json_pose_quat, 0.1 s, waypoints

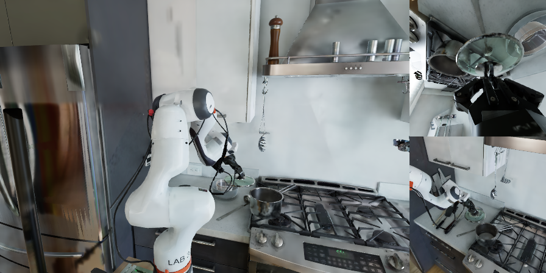R 674 -68 214, 38 -47 -79, 76 65 -2, 13. Camera -510 -303 713, 91 35 -23, 36 -93 0
{"arm": {"position": [0.674, -0.068, 0.214], "rotation": [0.288, 0.394, 0.861, -0.143], "gripper": 0.013}}

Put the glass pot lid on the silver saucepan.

{"arm": {"position": [0.651, -0.129, 0.238], "rotation": [0.305, 0.376, 0.865, -0.132], "gripper": 0.000}}
